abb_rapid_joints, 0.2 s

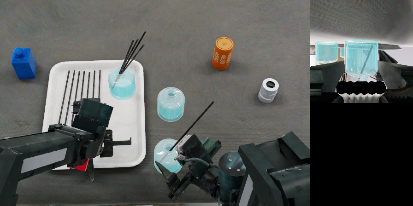R joints 16 132 40 78 -31 -11, 406 -39 48, 64 73 -26, -76 65 -3, 68. L joints -23 119 67 -8 -13 -19, 440 132 33, 49 2 -87, -5 100 0, 13. Camera -3 -9 879, 55 1 -83, 1 -100 0
T_ROB_R: MoveAbsJ [15.5,132.3,40.0,77.8,-30.6,-11.0], vmax, fine, tool0;
T_ROB_R: g_MoveTo 67.5;
T_ROB_L: MoveAbsJ [-22.9,119.2,66.6,-8.4,-12.5,-18.9], vmax, fine, tool0;
T_ROB_L: g_MoveTo 12.9;

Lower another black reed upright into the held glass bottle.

T_ROB_R: MoveAbsJ [15.6,132.5,39.7,76.7,-30.1,-10.9], vmax, fine, tool0;
T_ROB_R: g_MoveTo 54.5;
T_ROB_L: MoveAbsJ [-23.0,119.1,66.5,-8.1,-12.8,-18.9], vmax, fine, tool0;
